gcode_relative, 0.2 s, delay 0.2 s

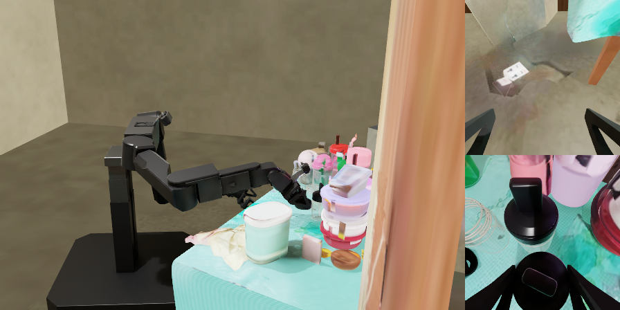R 725 -429 79, 72 8 -69, 11 -99 0, 56. L 616 261 -244, 86 8 -50, 0 -99 -15, 99. Base. Camera 399 -2004 832, 4 94 -34, 100 -4 0

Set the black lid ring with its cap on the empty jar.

T1 G91 G1 X2.4 Y11.3 Z11.8 A0.1 B-0.5 C-6.3 S45.7
